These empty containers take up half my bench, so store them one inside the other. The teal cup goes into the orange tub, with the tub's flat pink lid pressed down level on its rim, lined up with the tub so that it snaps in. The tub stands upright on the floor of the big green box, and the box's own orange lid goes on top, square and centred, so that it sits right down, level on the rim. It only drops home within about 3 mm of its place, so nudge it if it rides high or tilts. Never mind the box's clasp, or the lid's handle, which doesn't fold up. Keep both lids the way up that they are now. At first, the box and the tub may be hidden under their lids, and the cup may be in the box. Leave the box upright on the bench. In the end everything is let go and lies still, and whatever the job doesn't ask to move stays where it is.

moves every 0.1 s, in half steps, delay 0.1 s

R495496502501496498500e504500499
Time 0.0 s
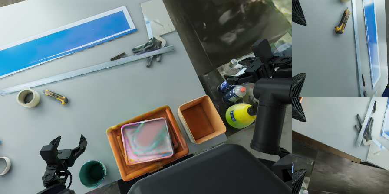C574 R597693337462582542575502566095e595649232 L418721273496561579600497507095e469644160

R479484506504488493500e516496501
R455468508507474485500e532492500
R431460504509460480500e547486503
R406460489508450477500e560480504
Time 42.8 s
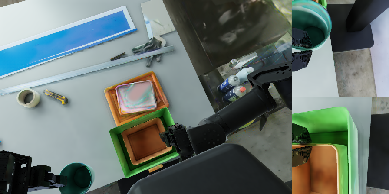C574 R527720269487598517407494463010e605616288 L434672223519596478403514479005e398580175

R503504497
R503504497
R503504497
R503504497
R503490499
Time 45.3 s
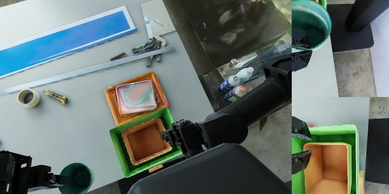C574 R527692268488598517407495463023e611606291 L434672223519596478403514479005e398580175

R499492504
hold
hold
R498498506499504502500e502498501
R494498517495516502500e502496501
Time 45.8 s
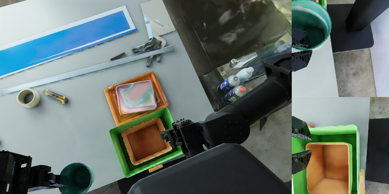C574 R527692269487598517407494464023e611605291 L434672223519596478403514479005e398580175

R488498534489530502500e502496501
R481494555485542506500e504494501
R481492569483554507500e506492500
R484488579483560507500e506492500
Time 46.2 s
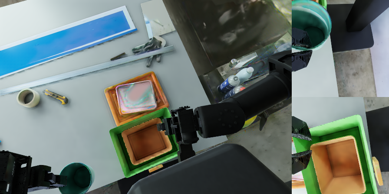C574 R524691277488599508401489494023e612604291 L434672223519596478403514479005e398580175

R486484586485562507500e506490500
R490484585485562507500e506490500
R496484581487558508500e508490501
R501484572489550507500e509492499
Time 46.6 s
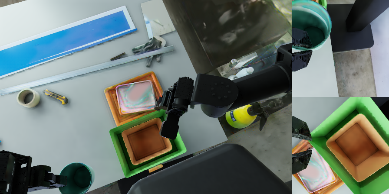C574 R522688293485599502409486539023e613602292 L434672223519596478403514479005e398580175

R506486557492538504500e507494498
R505490535495522502500e504496499
R502496513497508501500e503498499
R501500504
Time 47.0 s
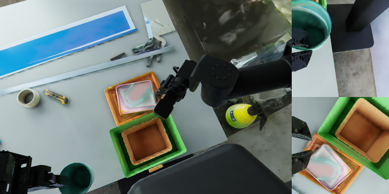C574 R523686301483599500418486555023e614601291 L434672223519596478403514479005e398580175

hold
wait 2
R499506502500502500500e498502499
R497520503496506501500e493504502
R492538504489512502500e485508506
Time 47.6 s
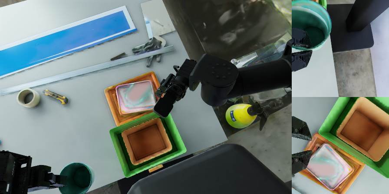C574 R522687302483599500419486558023e613602292 L434672223519596478403514479005e398580175

R490556509485518501500e478510507
R490568516483524501500e471514509
R488576521482530502500e467516510
R490580528484534503500e465516509
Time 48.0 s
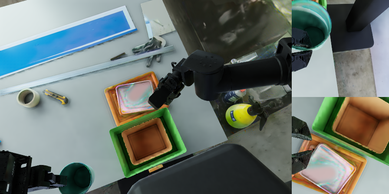C574 R520700305480597491432493573023e608604293 L434672223519596478403514479005e398580175

R493580533484538503500e463516509
R493578540487542502500e461516508
R497572547491542501500e462516506
R501564547496540501500e465514505
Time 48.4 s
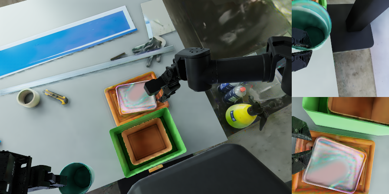C574 R518716313473596489457499590023e601607295 L434672223519596478403514479005e398580175

R507554547498536499500e469512504
R507544542498530499500e473510504
R505532535500524500500e478508501
R504518520501514498500e487504500
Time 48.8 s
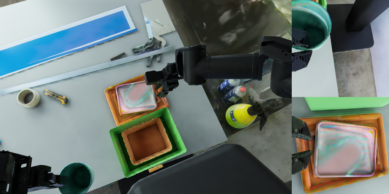C574 R520725323471596494480500598023e596609295 L434672223519596478403514479005e398580175

R501508504e494502500
hold
hold
hold
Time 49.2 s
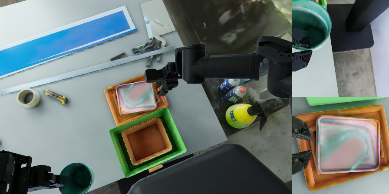C574 R520726323472596495482500598023e595609295 L434672223519596478403514479005e398581177

hold
L525498515
L552496528
L567494533
L565494533
L565496533
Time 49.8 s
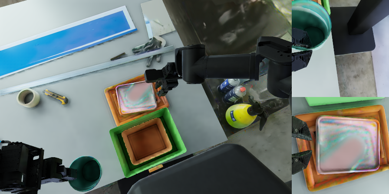C574 R520726323472596495482500598023e595609295 L445671230518596478403514479005e397583182

L566496531
L566496531
L565496533
L565498533
